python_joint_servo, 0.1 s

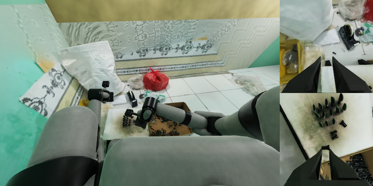R joints -20 22 -65 -119 22 86 -2, 325 56 162, 6 21 -98, 95 -31 0, 19. L joints 12 17 12 -132 13 79 -5, 515 284 216, 61 2 -79, 2 -100 -1, 30. Torso joints 14. Base. Camera 65 59 732, 69 -1 -72, -1 -100 0
right.servo_j([-0.353, 0.377, -1.140, -2.074, 0.377, 1.504, -0.031])
right.gripper.move(0.019)
left.servo_j([0.206, 0.301, 0.216, -2.306, 0.231, 1.385, -0.087])
left.gripper.move(0.030)
torso.move(0.014)
base.move(0.000, 0.000, 0.000)

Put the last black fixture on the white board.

right.servo_j([-0.347, 0.285, -1.167, -2.010, 0.355, 1.504, -0.030])
right.gripper.move(0.000)
left.gripper.move(0.029)
